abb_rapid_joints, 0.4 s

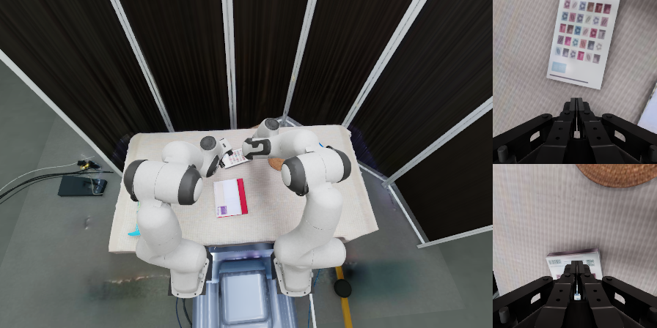R joints -4 24 19 -126 6 161 44, 586 -70 90, 18 21 -96, -97 -13 -21, 1. L joints -14 13 1 -144 7 173 -6, 518 121 90, 28 -5 -96, -83 -52 -21, 1. Camera -134 -10 1260, 47 -1 -88, -1 -100 1
T_ROB_R: MoveAbsJ [-3.6,24.2,18.9,-125.6,6.2,161.3,43.5], vmax, fine, tool0;
T_ROB_R: g_MoveTo 1.4;
T_ROB_L: MoveAbsJ [-14.3,13.1,0.7,-143.8,6.5,173.0,-5.9], vmax, fine, tool0;
T_ROB_L: g_MoveTo 1.3;

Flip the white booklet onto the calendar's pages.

T_ROB_R: MoveAbsJ [-3.8,26.7,18.3,-125.0,5.6,163.2,42.8], vmax, fine, tool0;
T_ROB_R: g_MoveTo 0.3;
T_ROB_L: MoveAbsJ [-15.1,16.1,1.7,-143.5,7.1,175.5,-6.6], vmax, fine, tool0;
T_ROB_L: g_MoveTo 0.0;
